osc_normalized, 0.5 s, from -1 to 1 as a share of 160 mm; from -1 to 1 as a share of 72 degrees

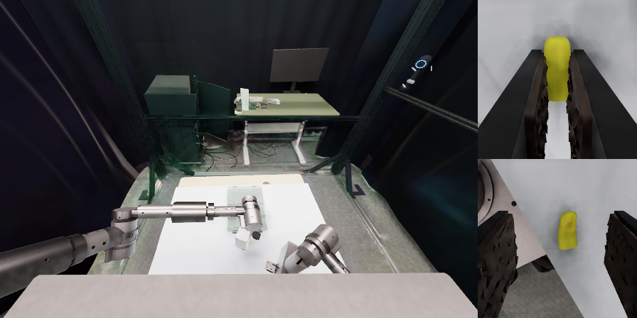R 237 -128 51, 5 13 -99, 89 -45 -1, 38. L 390 -33 13, 0 0 -100, -92 40 0, 7. Base. Camera 79 2 773, 75 0 -66, 0 -100 0

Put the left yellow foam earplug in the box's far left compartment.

[0.000, 0.000, 0.000, 0.000, 0.000, 0.000, 0.05, -0.010, 0.008, 0.075, 0.004, 0.002, -0.001, 0.94, 0.000, 0.000, 0.000]
